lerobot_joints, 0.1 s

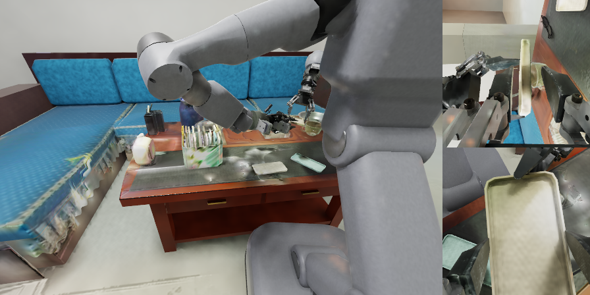R joints 11 68 -57 82 20 16 -83, 318 76 225, -54 31 -79, 33 93 13, 73. L joints 105 -26 -21 -118 70 -25 -27, 256 101 230, 44 -87 -22, -12 18 -98, 28. Camera -485 389 550, 85 5 -53, 6 -100 0
{"right_j1.pos": 10.7, "right_j2.pos": 68.4, "right_j3.pos": -57.2, "right_j4.pos": 81.7, "right_j5.pos": 19.8, "right_j6.pos": 15.9, "right_j7.pos": -82.7, "right_grip.pos": 83, "left_j1.pos": 105.3, "left_j2.pos": -26.0, "left_j3.pos": -20.7, "left_j4.pos": -117.7, "left_j5.pos": 70.5, "left_j6.pos": -25.4, "left_j7.pos": -26.7, "left_grip.pos": 32}

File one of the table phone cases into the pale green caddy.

{"right_j1.pos": 10.8, "right_j2.pos": 68.4, "right_j3.pos": -57.3, "right_j4.pos": 81.7, "right_j5.pos": 19.9, "right_j6.pos": 15.9, "right_j7.pos": -82.6, "right_grip.pos": 68, "left_j1.pos": 104.4, "left_j2.pos": -26.2, "left_j3.pos": -20.3, "left_j4.pos": -117.8, "left_j5.pos": 70.3, "left_j6.pos": -25.9, "left_j7.pos": -26.2, "left_grip.pos": 21}
